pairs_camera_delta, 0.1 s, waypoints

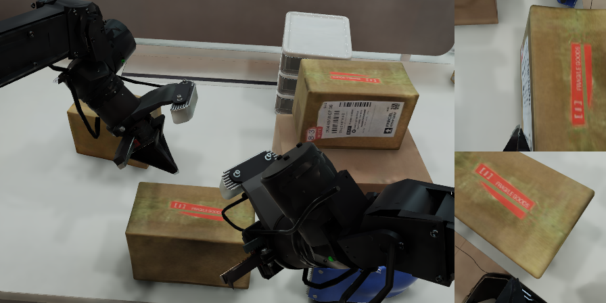R 29 114 584, -43 20 88, 80 -37 48, 0. L -85 21 681, 57 70 43, -9 58 -81, 0. Camera 623, 3 -73 -69

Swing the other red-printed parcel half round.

R: position x=-46 y=+19 z=+3 rotation rx=+8.2 ry=-4.9 rz=+0.9 | L: position x=+7 y=+2 z=+18 rotation rx=-1.1 ry=+3.0 rz=+1.7
